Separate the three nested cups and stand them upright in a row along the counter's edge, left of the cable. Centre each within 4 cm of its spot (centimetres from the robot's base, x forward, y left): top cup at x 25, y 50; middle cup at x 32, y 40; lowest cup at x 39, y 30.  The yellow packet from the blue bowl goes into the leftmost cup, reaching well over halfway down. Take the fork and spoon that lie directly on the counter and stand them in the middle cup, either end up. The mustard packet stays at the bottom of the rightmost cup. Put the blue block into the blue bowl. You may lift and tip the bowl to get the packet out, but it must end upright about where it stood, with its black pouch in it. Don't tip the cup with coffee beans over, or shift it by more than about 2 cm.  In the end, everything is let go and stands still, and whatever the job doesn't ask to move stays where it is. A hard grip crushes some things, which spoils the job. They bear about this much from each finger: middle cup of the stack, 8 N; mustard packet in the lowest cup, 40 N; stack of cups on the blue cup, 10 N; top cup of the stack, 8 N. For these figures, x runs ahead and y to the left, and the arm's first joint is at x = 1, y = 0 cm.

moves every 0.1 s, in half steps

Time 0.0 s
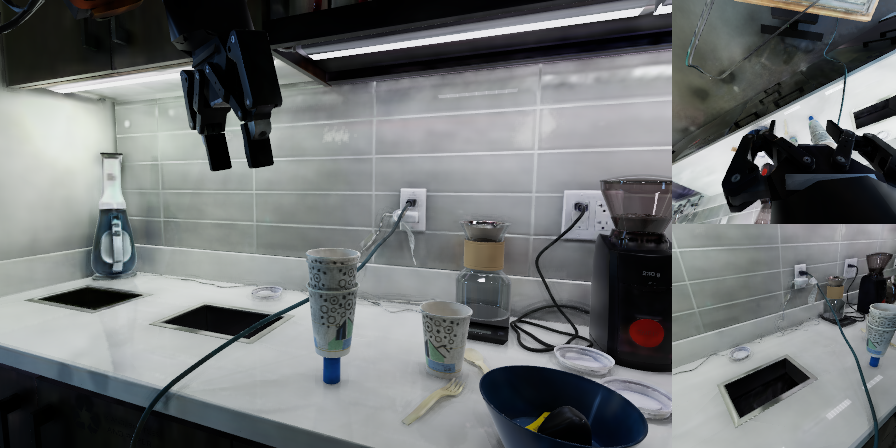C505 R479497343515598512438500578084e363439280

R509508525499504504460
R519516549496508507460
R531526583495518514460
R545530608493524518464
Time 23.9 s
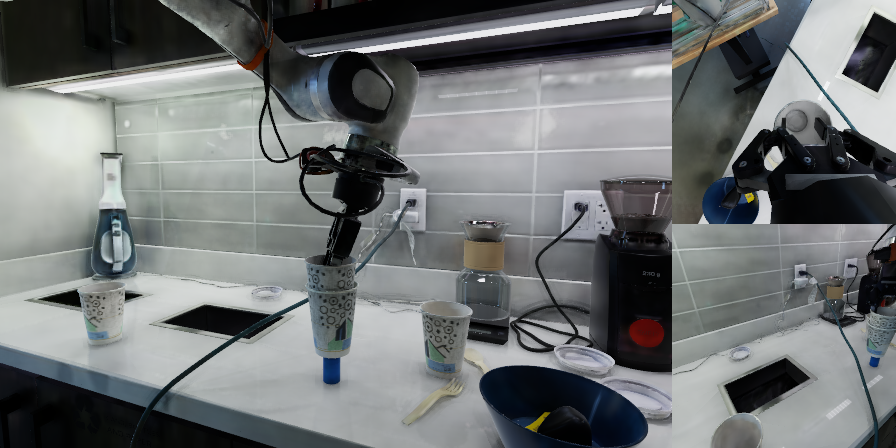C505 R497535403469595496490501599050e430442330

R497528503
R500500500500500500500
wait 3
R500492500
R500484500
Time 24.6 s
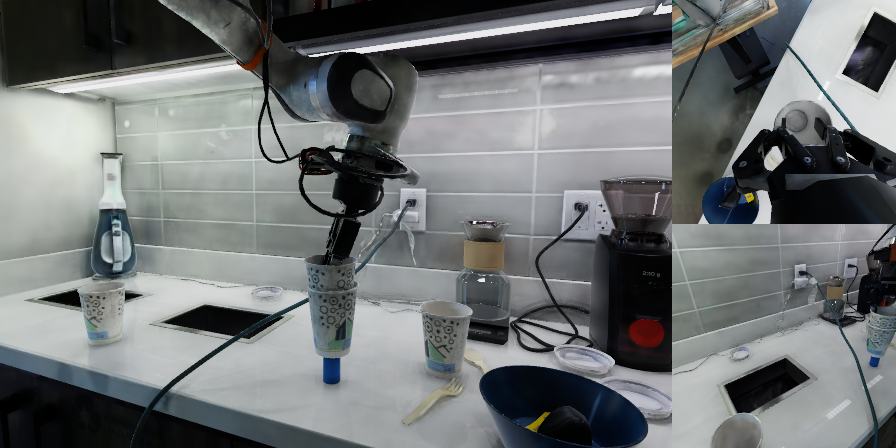C505 R497535403469595496490501599050e430442330

R500472500
R501460501
R501442501
R503430503
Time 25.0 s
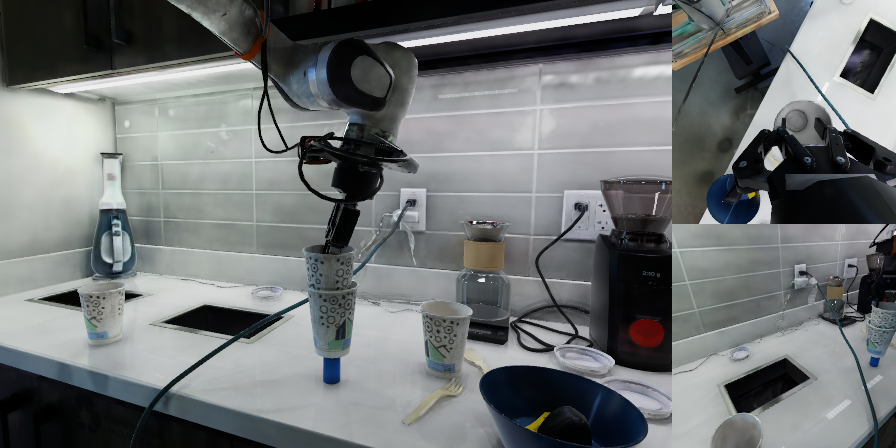C505 R497530403469595496489501599050e429441329

R503416503
R504408501
R506416503
R506426506
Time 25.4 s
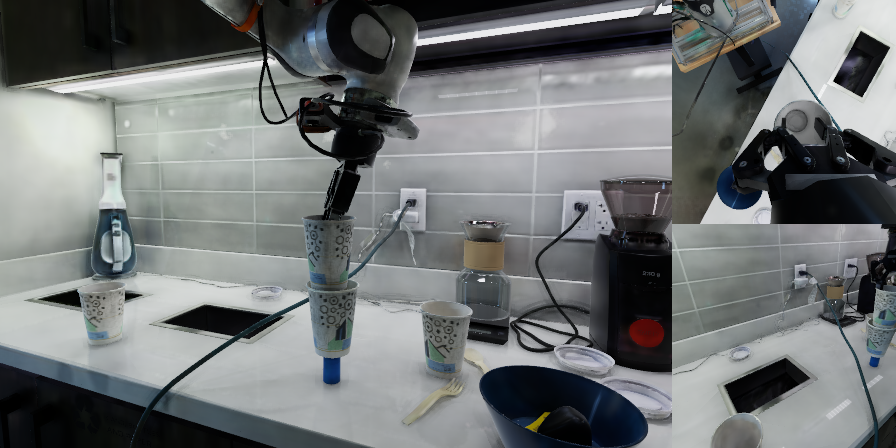C505 R497517402469595496488500599050e428440328

R506456506
R504478507
R504494507497506500500
R504500507497506500500
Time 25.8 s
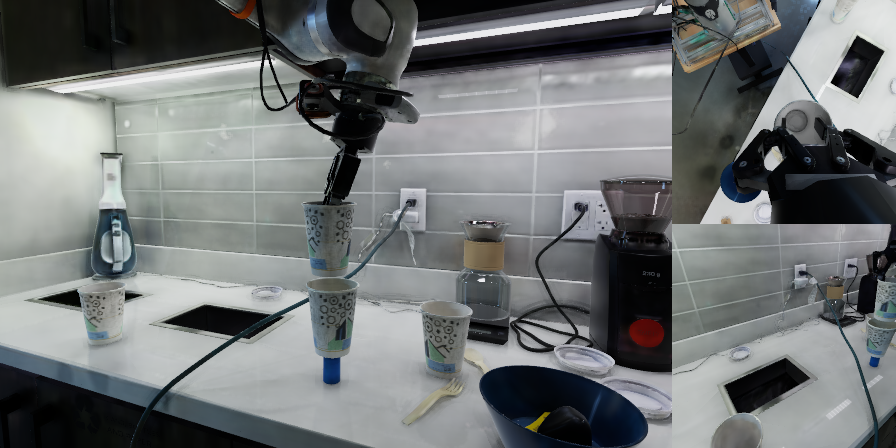C505 R497512402469595496487500599050e427440328

R504502507497506500500
R504502507497506500500
R504502507
R504502507
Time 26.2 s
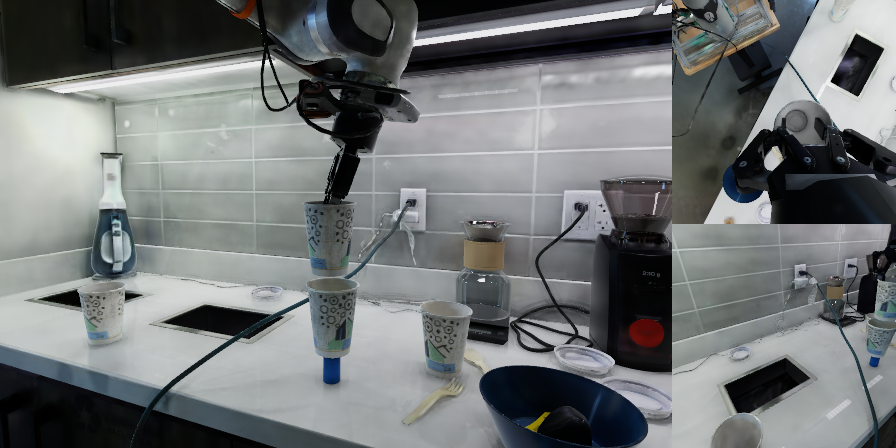C505 R497512402469595496490501599050e428440328

R504502507
R503504506
R501502504
hold
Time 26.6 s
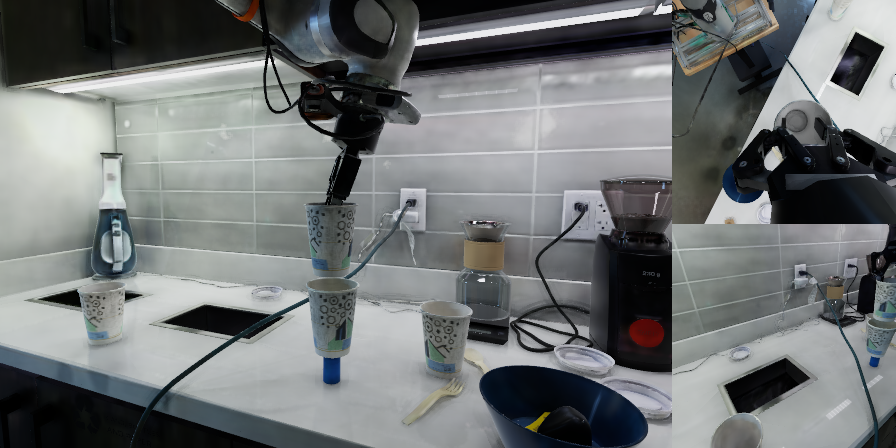C505 R498513403469595496490501600050e428441329

hold
hold
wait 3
R479498505
R456496511
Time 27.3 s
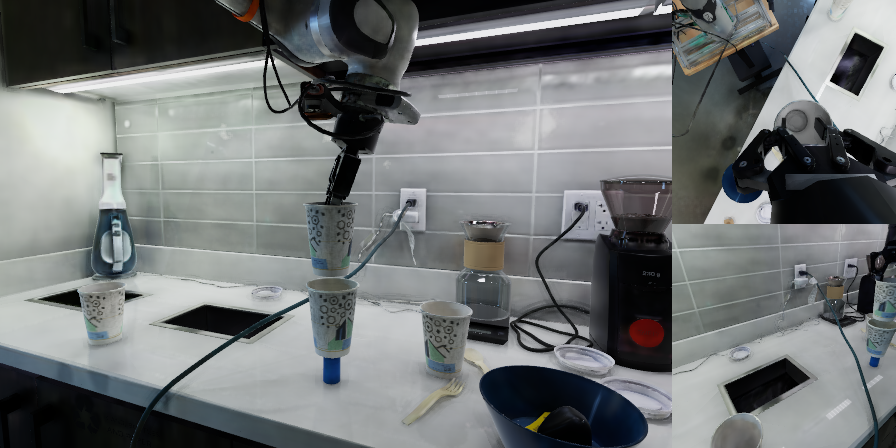C505 R497513404469595496490501599050e428441329

R427494518
R401492521
R373494524
R356498527
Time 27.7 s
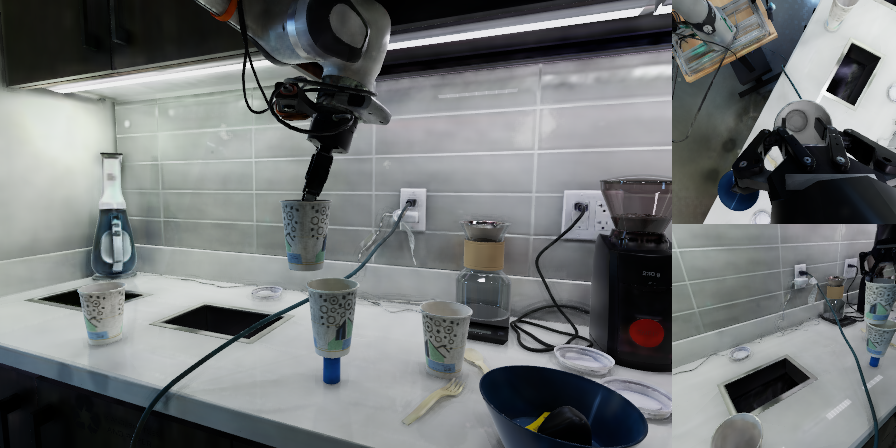C505 R484511409468595493489504599050e423438329

R336512533506504500500
R325524536507504498500
R314538537507504498500
R312548535507504498500
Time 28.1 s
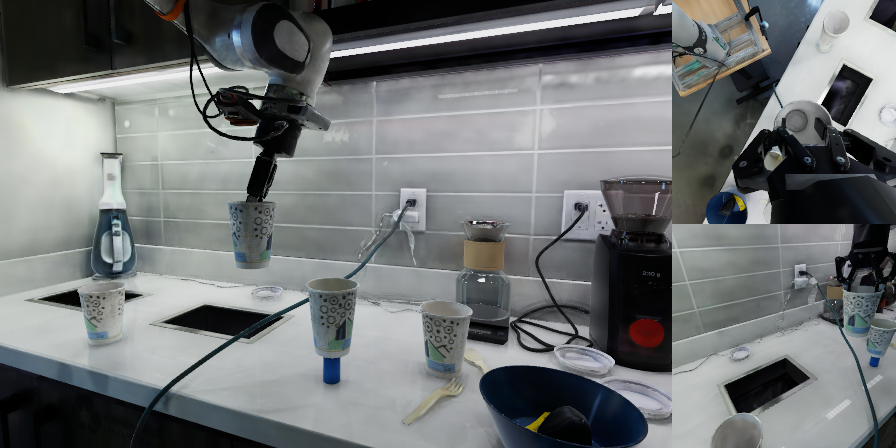C505 R459513418468594492487504599050e414434325

R311554534507506498500
R314556534507506498500
R322556531507508498500
R331556531507508498500
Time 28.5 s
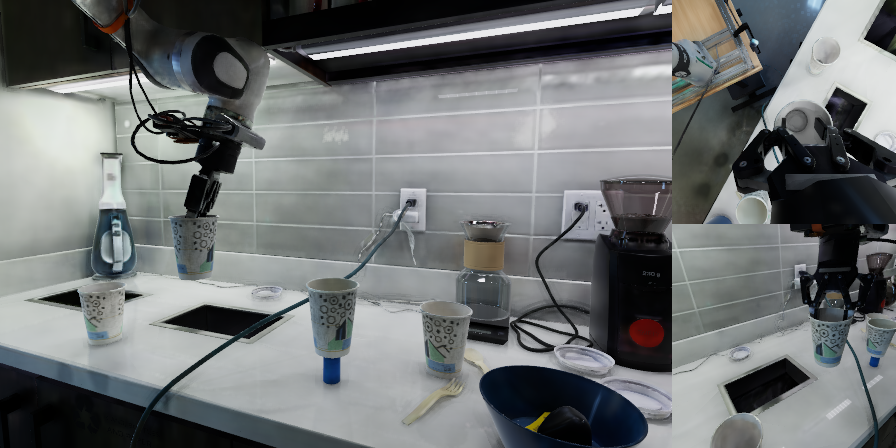C505 R430521426468594492487504599050e405432323

R353562525507508498500
R374570520507506498500
R407580513507506498500
R431588508506508500500
